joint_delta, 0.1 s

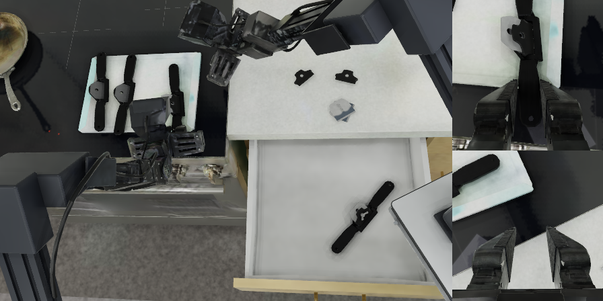R joints 22 42 7 62 -2 -86, 534 -93 80, 61 21 -76, 59 -77 25, 34. L joints -30 46 25 -12 -30 8, 446 63 28, 68 -28 -68, -38 -93 0, 24. Camera 2 3 850, 39 -2 -92, -42 -90 -16

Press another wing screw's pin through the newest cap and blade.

R488502525228438782501 L500500500500500500488
